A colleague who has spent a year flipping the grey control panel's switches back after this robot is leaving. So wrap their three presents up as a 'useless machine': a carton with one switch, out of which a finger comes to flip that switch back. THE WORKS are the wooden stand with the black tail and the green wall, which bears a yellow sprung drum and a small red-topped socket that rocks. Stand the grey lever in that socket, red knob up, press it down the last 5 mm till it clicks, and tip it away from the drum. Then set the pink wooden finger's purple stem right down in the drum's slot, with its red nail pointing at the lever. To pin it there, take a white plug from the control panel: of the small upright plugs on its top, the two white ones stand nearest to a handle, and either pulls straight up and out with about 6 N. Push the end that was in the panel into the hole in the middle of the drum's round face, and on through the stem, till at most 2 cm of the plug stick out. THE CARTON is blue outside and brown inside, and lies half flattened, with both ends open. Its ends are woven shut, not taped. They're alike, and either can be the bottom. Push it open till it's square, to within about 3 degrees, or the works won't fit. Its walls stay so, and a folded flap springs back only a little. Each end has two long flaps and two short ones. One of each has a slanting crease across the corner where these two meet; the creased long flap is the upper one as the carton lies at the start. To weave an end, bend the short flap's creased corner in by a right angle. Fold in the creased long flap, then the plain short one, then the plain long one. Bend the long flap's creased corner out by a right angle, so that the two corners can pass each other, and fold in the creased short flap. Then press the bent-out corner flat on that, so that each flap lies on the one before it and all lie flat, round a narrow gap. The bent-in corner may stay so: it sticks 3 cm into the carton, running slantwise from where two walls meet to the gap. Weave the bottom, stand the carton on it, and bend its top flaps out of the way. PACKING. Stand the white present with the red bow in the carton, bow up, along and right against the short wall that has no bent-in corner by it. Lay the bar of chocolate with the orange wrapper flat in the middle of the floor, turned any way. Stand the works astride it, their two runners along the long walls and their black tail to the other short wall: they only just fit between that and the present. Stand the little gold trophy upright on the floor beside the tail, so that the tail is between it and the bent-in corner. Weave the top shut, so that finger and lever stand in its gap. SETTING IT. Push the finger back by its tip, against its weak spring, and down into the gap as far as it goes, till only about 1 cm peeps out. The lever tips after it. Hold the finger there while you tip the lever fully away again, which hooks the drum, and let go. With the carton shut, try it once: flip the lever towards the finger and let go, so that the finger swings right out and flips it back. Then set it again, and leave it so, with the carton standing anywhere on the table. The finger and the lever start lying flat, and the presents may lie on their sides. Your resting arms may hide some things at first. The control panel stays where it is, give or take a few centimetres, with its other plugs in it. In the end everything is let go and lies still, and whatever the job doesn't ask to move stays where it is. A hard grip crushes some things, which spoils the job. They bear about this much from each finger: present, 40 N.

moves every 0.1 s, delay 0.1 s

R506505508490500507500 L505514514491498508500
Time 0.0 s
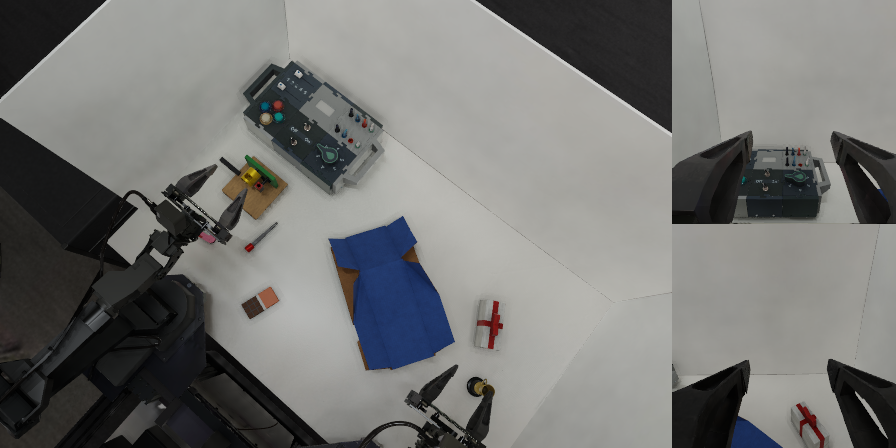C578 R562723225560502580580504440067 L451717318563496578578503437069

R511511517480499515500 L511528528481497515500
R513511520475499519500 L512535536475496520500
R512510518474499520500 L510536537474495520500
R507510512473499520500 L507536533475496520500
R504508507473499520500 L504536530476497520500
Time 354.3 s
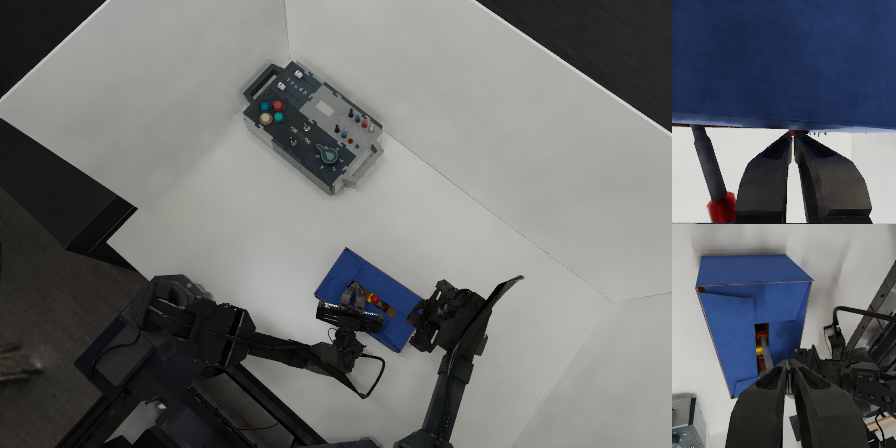C578 R538763253460591491451470418000 L513786274519556581403499524000

R470502523
R470504524
R472505523
R471508523
R470512524
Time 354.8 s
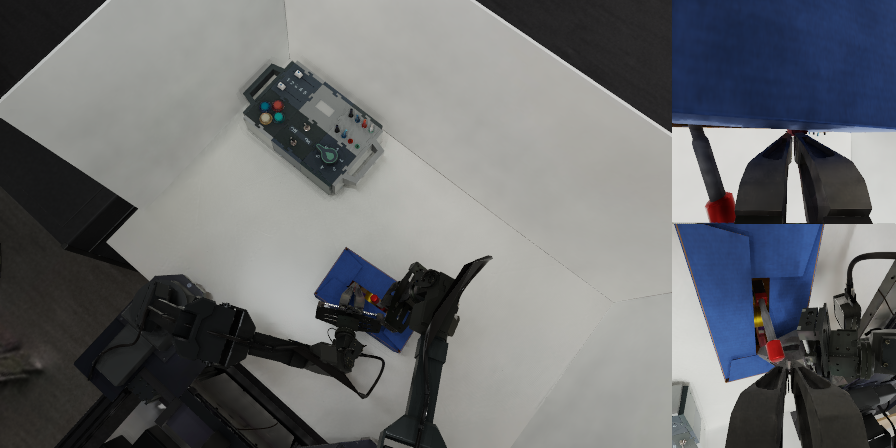C578 R525764262460591491452471418000 L513786274519556581403499524000

R478510519
R489515511
R499519505
R513515496
R522509487
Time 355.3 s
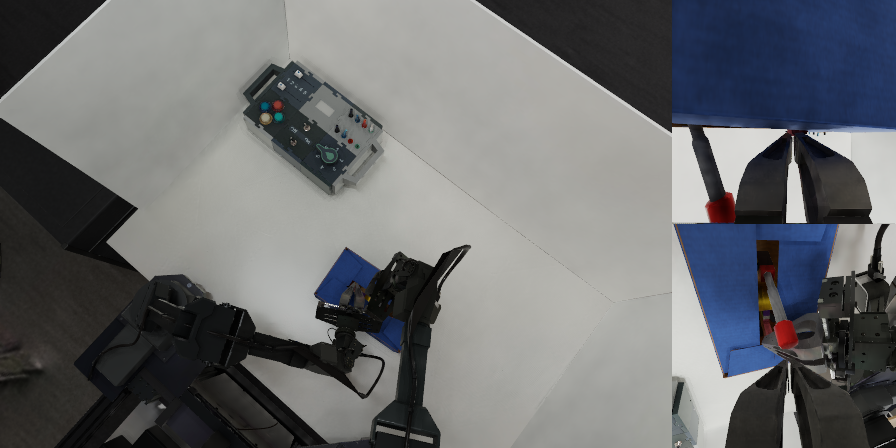C578 R518769267460591492452472417000 L513786274519556581403499524000

R531503481
R534499481
R526497485
R520499487
R517501488
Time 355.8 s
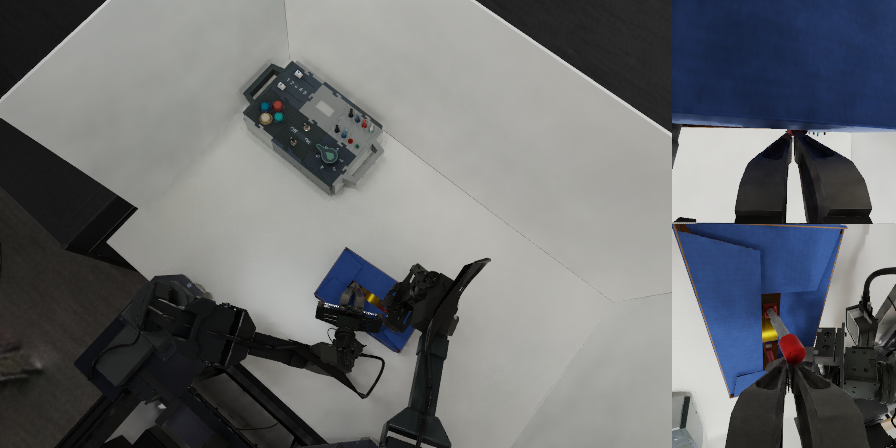C578 R528771261460591491451471418000 L513786274519556581403499524000

R516502489
R515501490
R513501492
R512501493
R511502494
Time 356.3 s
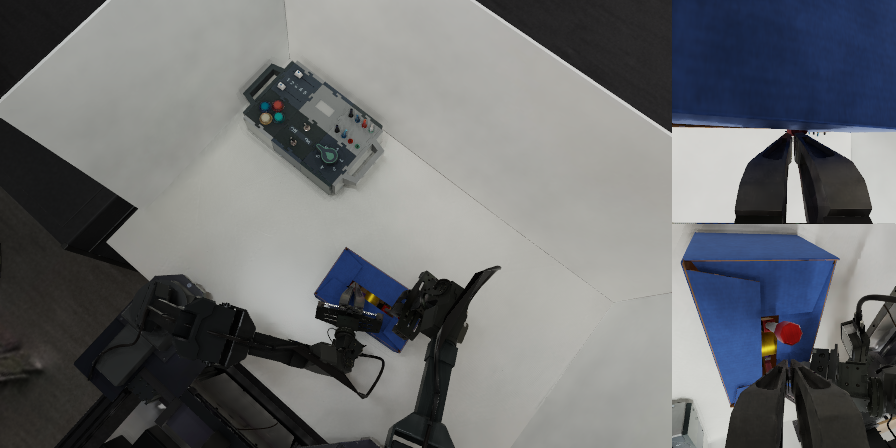C578 R533772258460591491452470417000 L513786274519556581403499524000

R511502494
R511502494
R509501496
R506500497
R504500498
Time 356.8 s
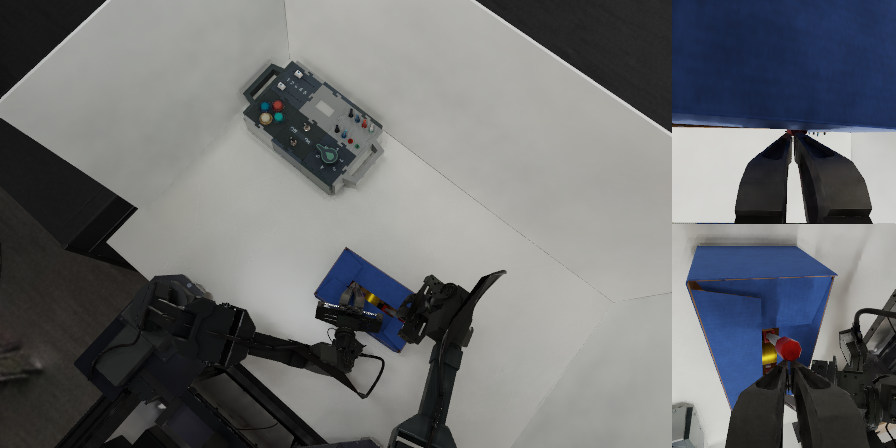C578 R535773256460591491452470418000 L513786274519556581403499524000

R504499498
R504499499
R504499499
R503499499
R502500499
hold
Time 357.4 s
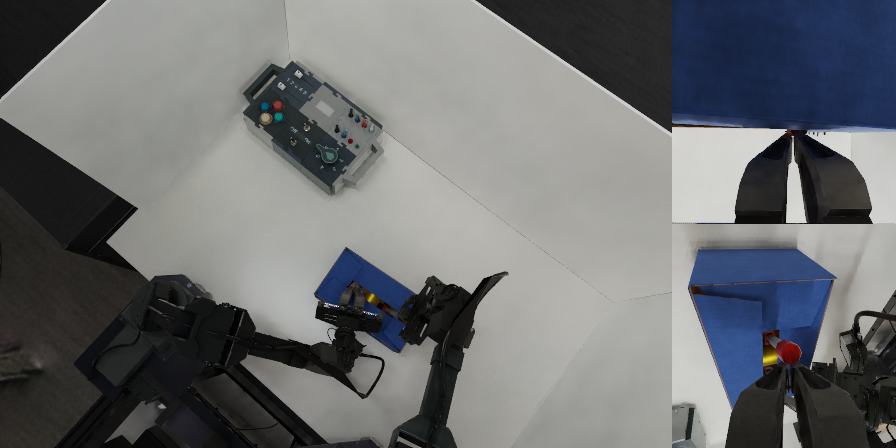C578 R536773255460591491451470418000 L513786274519556581403499524000

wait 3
L500495500
L500489500
R498488502 L499480496
R497476503 L499473491
R503475500498500498500 L499468484
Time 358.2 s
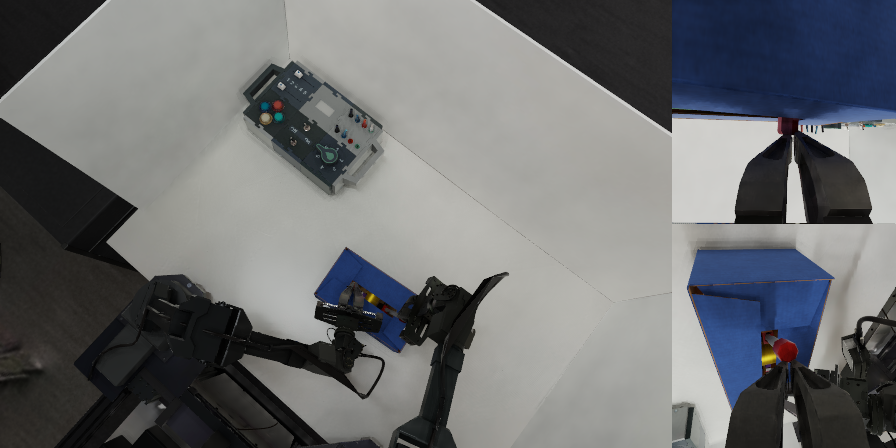C578 R536771255459591491452470418000 L512782274518556581403498523000

R508480498497500496500 L499468480
R510487496497500495500 L500470480
R507491498499500496500 L502479486
R509495497498501496500 L503488492
R512497496498501495500 L504493497
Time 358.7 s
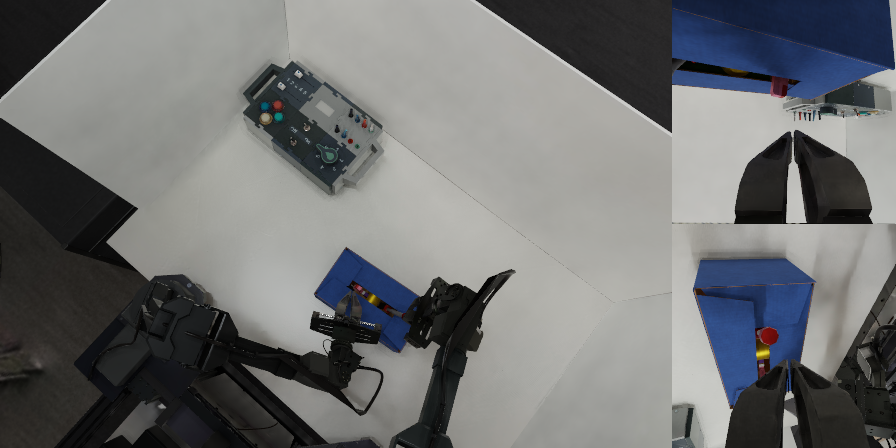C578 R539766253463592487451469418000 L511772268518556581403498523000

R514498495497501494500 L504495497
R513498496498501495500 L505495497
R511498497498501496500 L504495498
R510497498499501496500 L503496498
R510498498499502496500 L502497499
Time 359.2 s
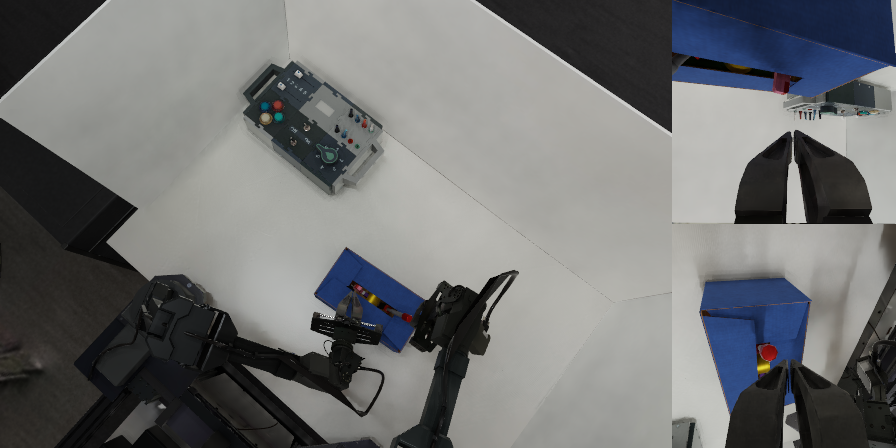C578 R543766250469594483450469419000 L511771268518556581403499523000

R510498498499502496500 L502499499
R508498498499501497500
R505499500
R503498501
R502498501
